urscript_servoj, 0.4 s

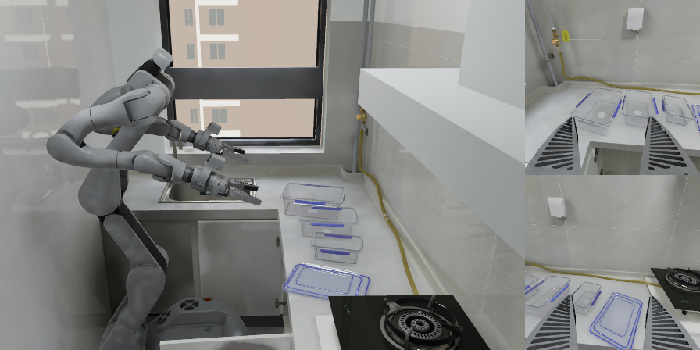R joints -127 3 8 -163 5 -16 5, 360 -260 350, 94 0 -34, 0 -100 1, 119. L joints 127 -18 -6 -163 6 17 -20, 344 266 328, 92 1 -40, 1 -100 -1, 119. Base. Camera 237 -1766 978, 9 94 -34, 100 -9 0
servoj([-2.2105, 0.0443, 0.1362, -2.8395, 0.0864, -0.2761, 0.0833]) # right
rq_move(2) # right
servoj([2.2139, -0.3205, -0.1109, -2.8437, 0.1079, 0.3039, -0.3421]) # left
rq_move(2) # left
set_base([0.000, 0.000, 0.0000])

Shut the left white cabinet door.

set_base([-0.008, -0.018, -0.0094])
